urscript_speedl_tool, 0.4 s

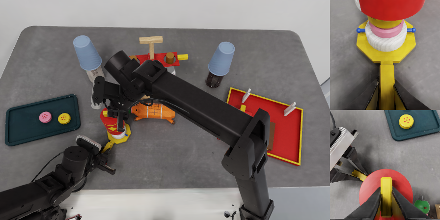R -149 573 284, -56 83 -3, -6 0 100, 12. L -188 733 216, 34 67 66, 89 0 -46, 16. Camera 747, 3 89 46, 100 -3 0

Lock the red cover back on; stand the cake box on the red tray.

speedl(in_tool([-0.005, 0.002, 0.008, 0.00, 0.00, -0.01]), a=5) # right
rq_move(255) # right
speedl(in_tool([0.001, 0.000, 0.000, 0.00, 0.00, 0.00]), a=5) # left
rq_move(255) # left
